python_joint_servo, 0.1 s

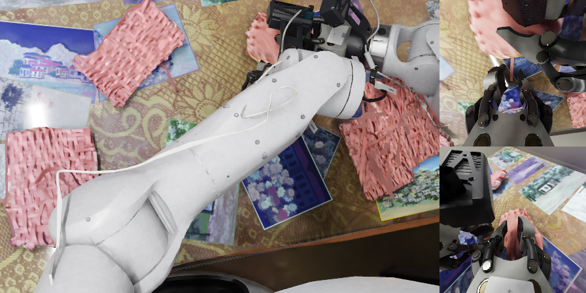R joints -38 -61 29 -48 -45 -50 1, 527 -84 43, 30 87 -39, 90 -40 -20, 21. L joints 42 -99 -30 -61 58 45 -67, 450 -72 12, 33 -4 -94, -16 -99 -1, 21. Camera 150 189 865, 21 -19 -96, -4 -98 18
right.servo_j([-0.667, -1.071, 0.514, -0.830, -0.786, -0.871, 0.011])
right.gripper.move(0.021)
left.servo_j([0.732, -1.721, -0.522, -1.060, 1.018, 0.781, -1.178])
left.gripper.move(0.021)

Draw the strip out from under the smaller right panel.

right.servo_j([-0.672, -1.066, 0.507, -0.833, -0.786, -0.869, 0.021])
right.gripper.move(0.022)
left.servo_j([0.739, -1.725, -0.530, -1.053, 1.026, 0.779, -1.181])
left.gripper.move(0.022)
